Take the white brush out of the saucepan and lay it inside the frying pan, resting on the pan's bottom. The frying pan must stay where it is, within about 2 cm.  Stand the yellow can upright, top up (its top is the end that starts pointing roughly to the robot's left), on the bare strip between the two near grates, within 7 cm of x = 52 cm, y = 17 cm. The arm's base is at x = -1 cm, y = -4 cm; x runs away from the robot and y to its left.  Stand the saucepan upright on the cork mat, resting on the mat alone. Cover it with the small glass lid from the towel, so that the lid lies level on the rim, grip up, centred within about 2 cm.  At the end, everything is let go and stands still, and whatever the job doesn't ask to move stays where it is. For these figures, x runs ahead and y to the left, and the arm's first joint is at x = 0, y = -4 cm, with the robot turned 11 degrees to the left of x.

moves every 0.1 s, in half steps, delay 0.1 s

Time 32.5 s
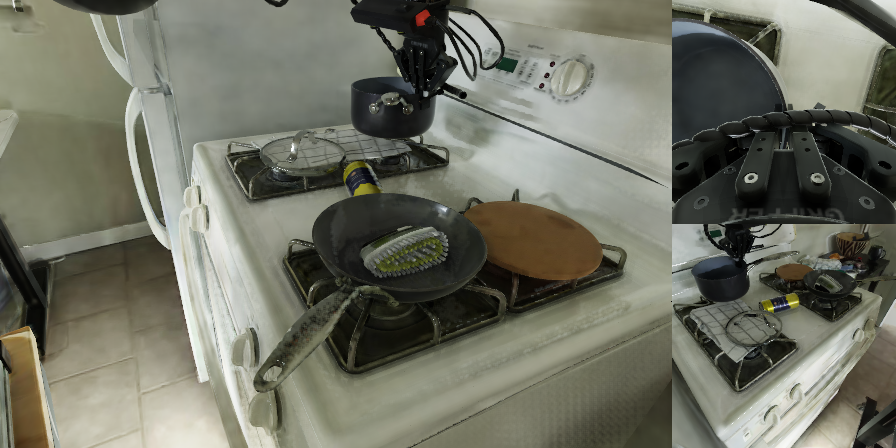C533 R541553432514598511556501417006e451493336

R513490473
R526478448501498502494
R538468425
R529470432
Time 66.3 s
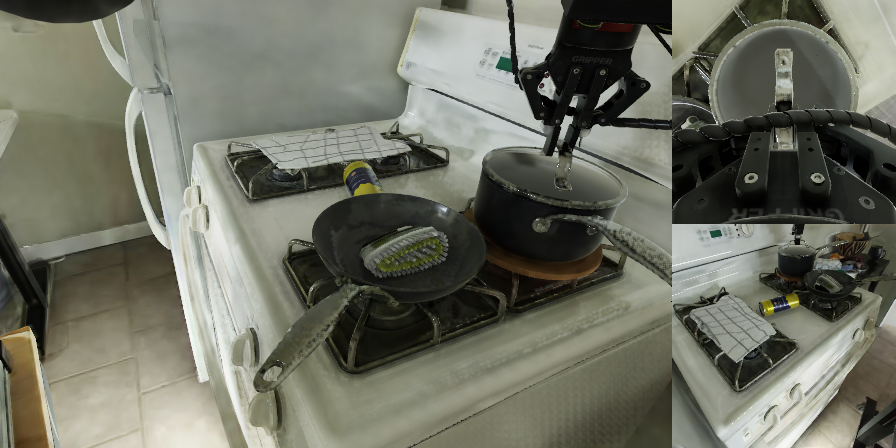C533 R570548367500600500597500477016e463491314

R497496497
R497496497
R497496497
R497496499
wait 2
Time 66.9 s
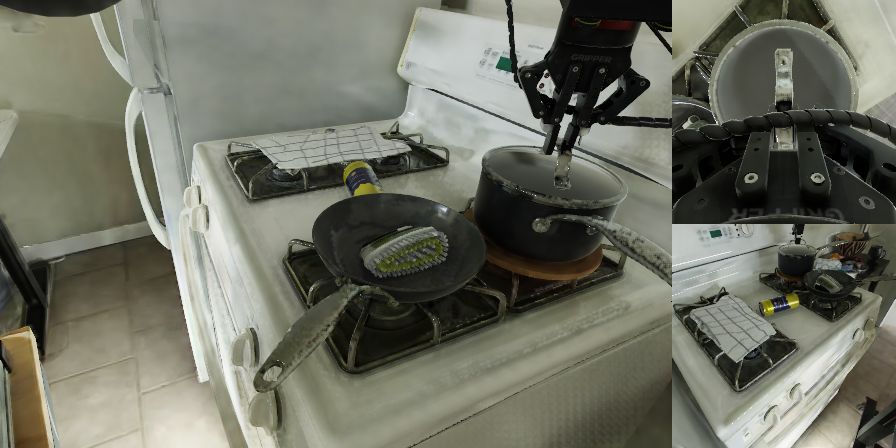C533 R570547367500600500597500476016e463490313

hold
hold
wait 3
R502500499500500500528
R502500499500500500528
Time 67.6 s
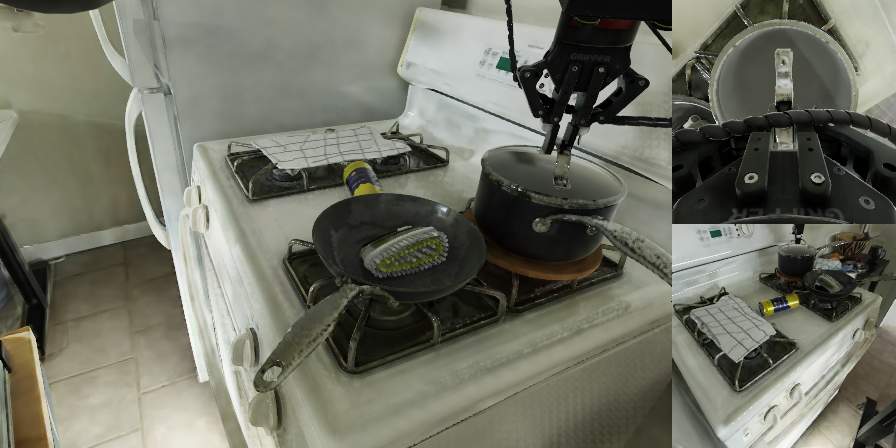C533 R570547367500600500597500476016e463490313

R502500499500500500528
R502502499500500500520
R502508499500500500511
R502510499
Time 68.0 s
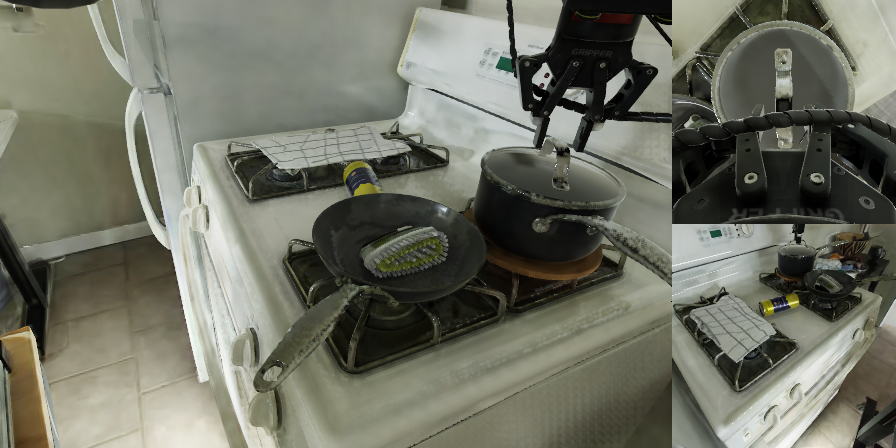C533 R570546367501600500597499476043e463490313

R502510499
R502508499
R502506499
R504504499
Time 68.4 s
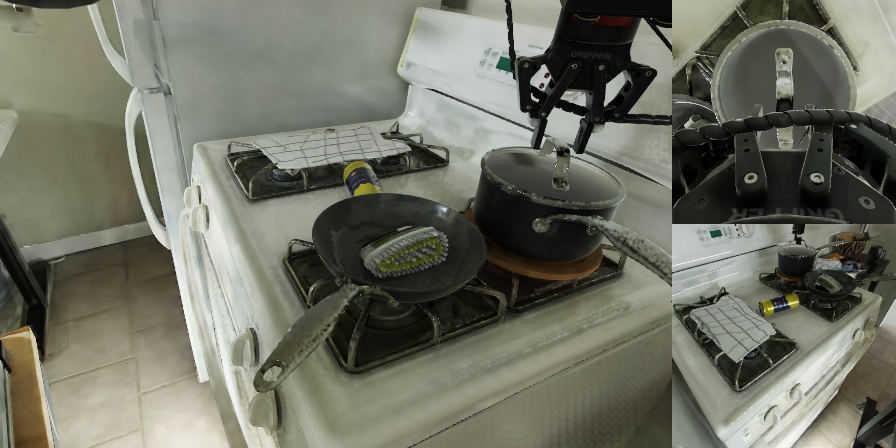C533 R569547367500600500597500476045e463490313

R502504499
hold
hold
hold
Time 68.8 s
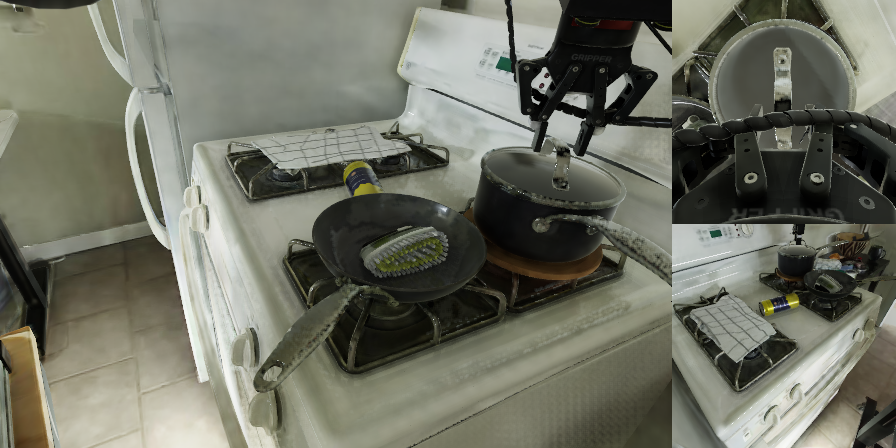C533 R570547367501600500597499476045e463490313

hold
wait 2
R485458507498498501540
R469418516498496501540
R446422534496492499540
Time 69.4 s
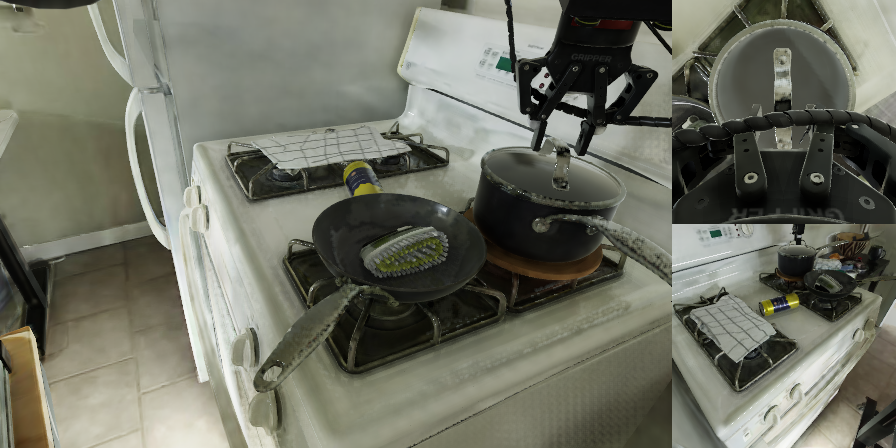C533 R570546367501600500597499476051e462489313

R427438548493488498533
R415468556491486497525
R426492540489488499516
R428504537489488497507
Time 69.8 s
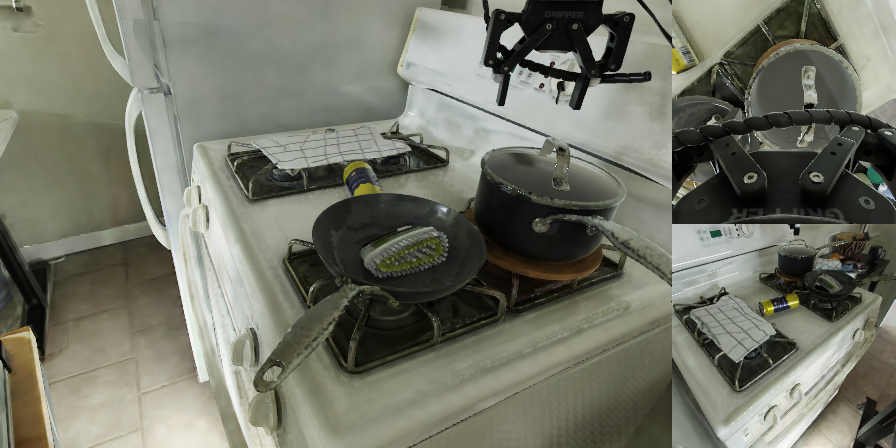C533 R562538375503600499598497482085e458485315

R430510537491488497500
R423510543491488497500
R434506531492490496500
R433504533492490496500
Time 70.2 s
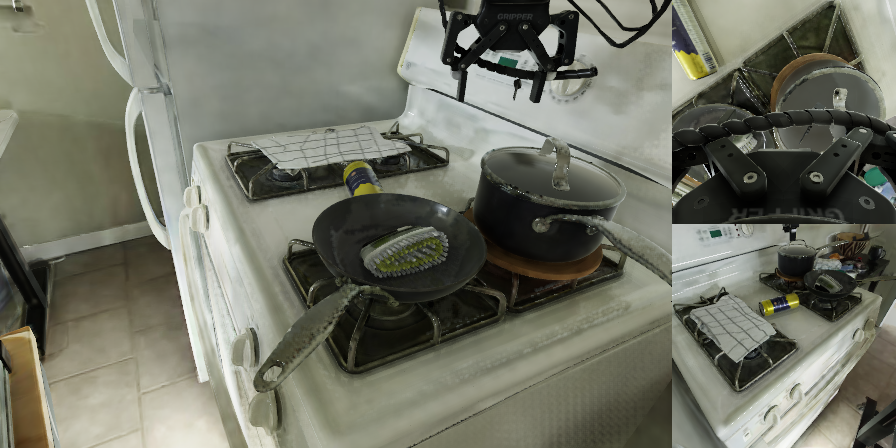C533 R553540383504600495599496488089e453479316

R430502537492488494500
R423504543490488495500
R437502532492490496500
R435502535492490494500
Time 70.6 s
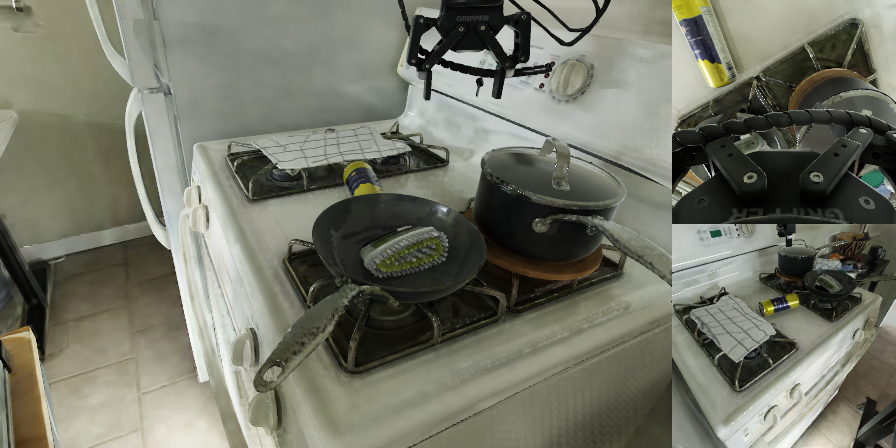C533 R543541390506600492600493495089e448476318

R436504537492490494500
R430504543492488494500
R442502535494490495500
R440502537494490494500
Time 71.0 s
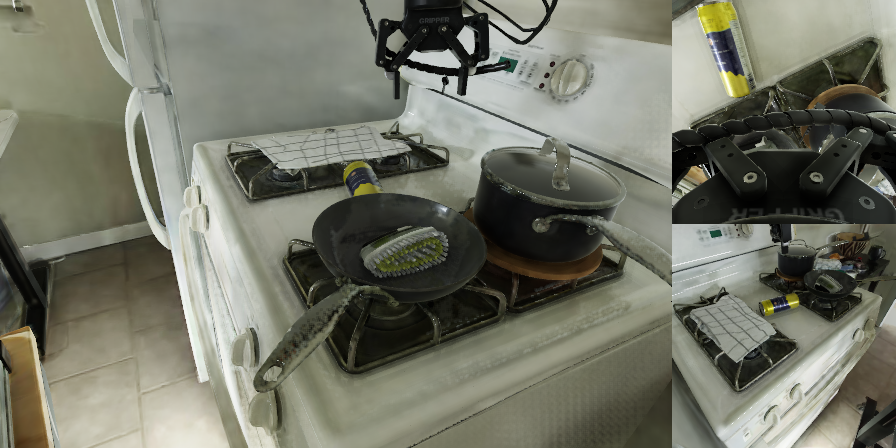C533 R534542397509599489600492501089e444473319

R438502538494490494500
R432504544492488494500
R444502536494490495500
R443504539494490494500
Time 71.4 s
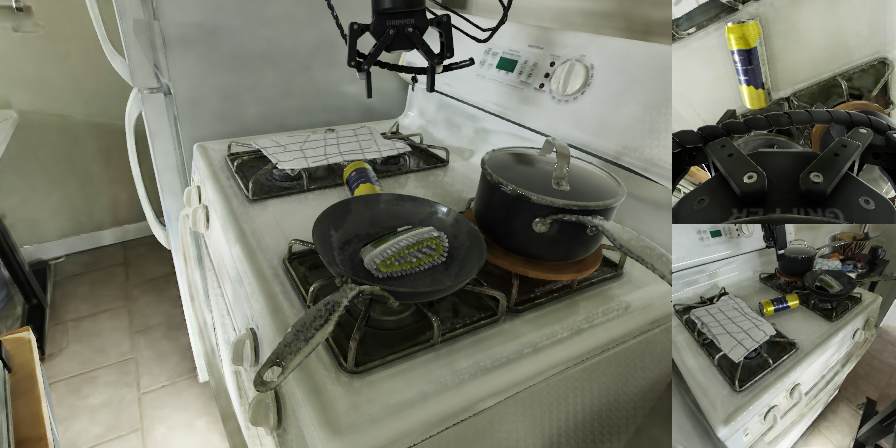C533 R524544405511599487599490507089e440472321

R443508539494490494500
R436512545492488494500
R448508535494490495500
R456528528494492495500
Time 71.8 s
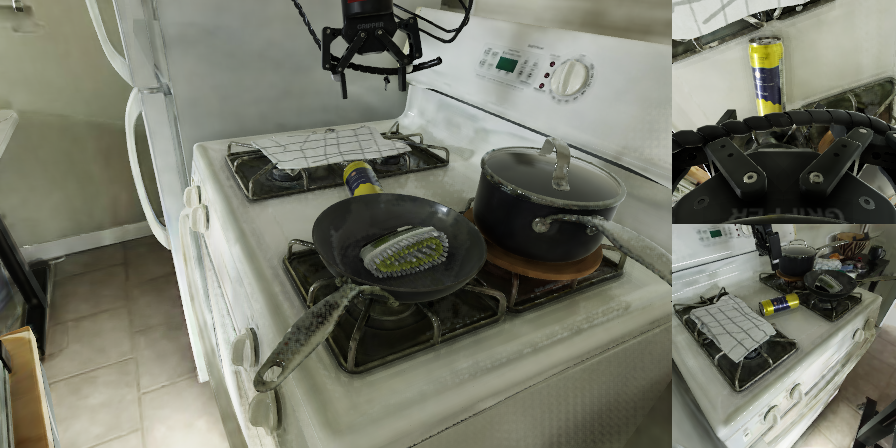C533 R515546412514598485598488513089e438472324

R467550523494492495500
R472566519494492495500
R481554514497494497500
R494552506
